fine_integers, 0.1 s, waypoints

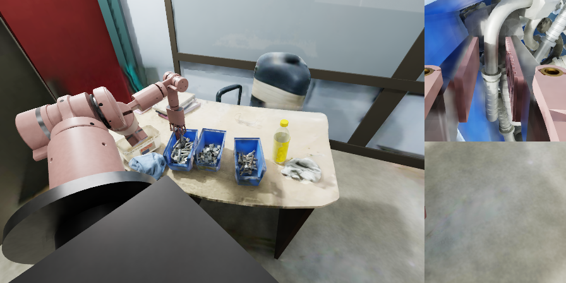R 583 -455 9, 75 0 -67, 2 -100 2, 81. L 444 690 82, 0 0 -100, 30 -96 0, 17. Base. Head 44 42. Camera 41 39 724, 53 53 -67, 70 -71 -1
58323,-45491,942,28593,397,12821,8104,44393,68978,8179,-31027,-4692,-52,1705,0,0,0,7743,7312

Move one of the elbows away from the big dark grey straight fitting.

58360,-45466,977,28578,409,12866,8104,44394,68968,7964,-31043,-4694,-272,1448,0,0,-2,7589,7315
